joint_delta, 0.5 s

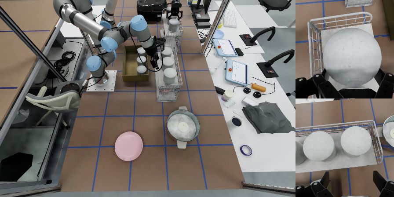R joints 56 -104 112 -118 -78 -27, 498 -484 337, 37 -3 -93, -8 -100 0, 87. L joints -91 -118 -71 -82 68 93, 681 129 254, -3 -37 -93, -100 8 0, 84. Camera 427 -1134 1008, 0 49 -87, 100 -1 -1

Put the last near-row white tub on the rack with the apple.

R500500500500500500501 L500500498502500501504
